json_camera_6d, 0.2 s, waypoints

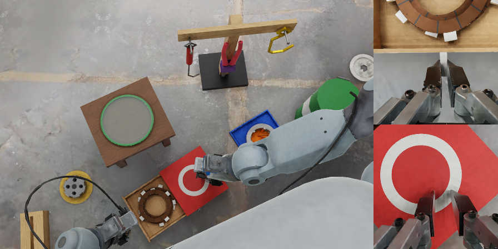R 52 154 1154, -36 19 91, 9 -97 24, 20. L -174 308 1139, 29 4 96, 55 81 -20, 7. Camera 1200, 0 -24 -97
{"right": {"position": [0.052, 0.154, 1.154], "rotation": [-0.930, -0.170, -0.327, 0.094, -0.967, 0.238], "gripper": 0.020}, "left": {"position": [-0.174, 0.308, 1.139], "rotation": [0.782, -0.587, -0.211, 0.553, 0.809, -0.201], "gripper": 0.007}}

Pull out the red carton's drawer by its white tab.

{"right": {"position": [0.056, 0.154, 1.156], "rotation": [-0.934, -0.168, -0.317, 0.094, -0.967, 0.235], "gripper": 0.020}, "left": {"position": [-0.174, 0.308, 1.139], "rotation": [0.782, -0.587, -0.208, 0.553, 0.808, -0.201], "gripper": 0.000}}
